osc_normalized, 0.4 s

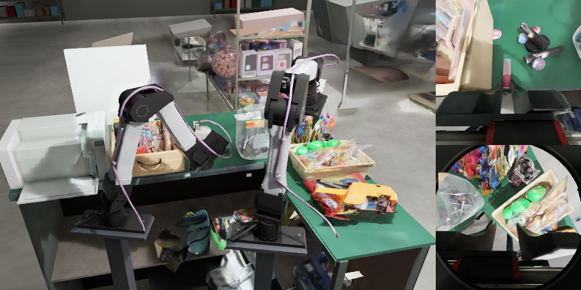R 382 -348 193, 45 -17 -87, -35 -94 0, 51. L 342 40 23, 87 32 -38, 30 -95 -10, 19. Camera -804 -187 771, 86 11 -50, 13 -99 0

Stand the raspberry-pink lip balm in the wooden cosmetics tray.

[0.000, 0.000, 0.000, 0.000, 0.000, 0.000, -0.19, -0.002, 0.026, 0.463, 0.127, 0.113, -0.195, 1.00]
